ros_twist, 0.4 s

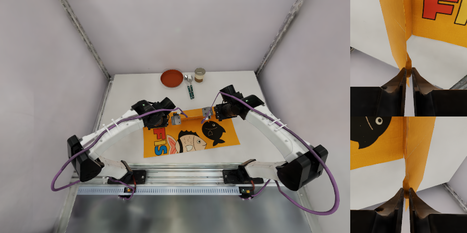R 296 -231 184, 43 8 -90, 88 15 44, 9. L 242 162 190, 43 6 -90, -90 -9 -43, 9. Camera -111 16 854, 49 3 -87, 0 -100 -4

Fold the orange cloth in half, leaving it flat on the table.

right_twist: {linear: {x: -0.106, y: -0.015, z: -0.093}, angular: {x: -0.01, y: 0.02, z: -0.01}}
right_gripper: {position: 0.000}
left_twist: {linear: {x: -0.106, y: -0.014, z: -0.096}, angular: {x: -0.01, y: 0.04, z: 0.00}}
left_gripper: {position: 0.000}
